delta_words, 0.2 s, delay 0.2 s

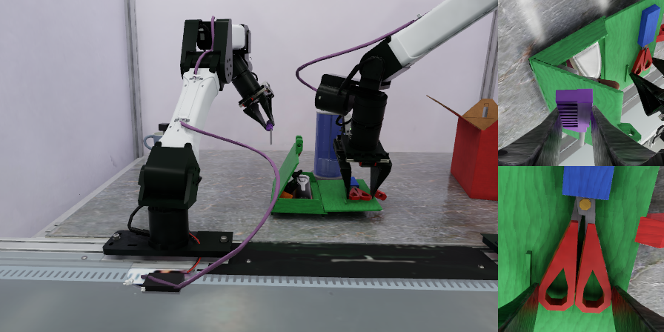R 226 250 726, 1 94 33, 100 0 -4, 46. L 51 150 956, 56 82 -13, 80 -58 -17, 17. Camera 300, 0 26 96, 100 0 0

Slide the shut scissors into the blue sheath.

R right 2 down 2 away 2 ccw 3 close 4 L right 0 tipaway 0 close 17
